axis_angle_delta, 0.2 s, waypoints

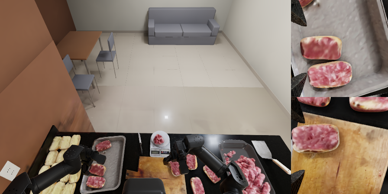R 381 -192 84, 1 5 -100, -21 98 5, 95. L 349 367 82, 0 0 -100, -97 24 0, 95. Camera -43 -23 1188, 70 3 -71, 3 -100 -1

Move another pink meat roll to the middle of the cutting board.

right position: -0.3 -1.7 -0.6; rotation: -0.79 0.17 0.59 3.5
left position: 0.0 0.0 0.0; rotation: 0.05 -0.86 0.51 0.1; gripper: 9.4
